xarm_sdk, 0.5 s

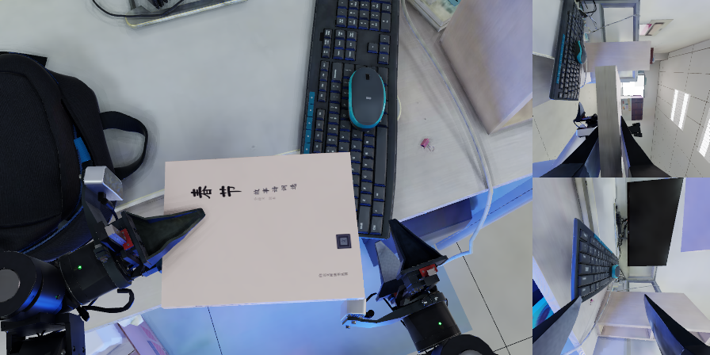R 306 -171 133, 99 -1 -11, 11 -3 99, 87. L 389 62 260, 12 -99 1, 2 2 100, 19. Camera 234 35 795, 31 -12 -94, -36 -93 0
right.set_servo_cartesian([306.3, -170.9, 132.5, 96.2, -1.7, 89.3])
right.set_gripper_position(841)
left.set_servo_cartesian([389.4, 61.6, 259.7, 89.2, 1.4, 7.1])
left.set_gripper_position(187)

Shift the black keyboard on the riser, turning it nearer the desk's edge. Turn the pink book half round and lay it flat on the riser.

right.set_servo_cartesian([306.4, -189.6, 169.5, 96.3, 0.6, 113.7])
right.set_gripper_position(849)
left.set_servo_cartesian([389.2, 61.5, 259.6, 89.2, 1.4, 7.0])
left.set_gripper_position(0)
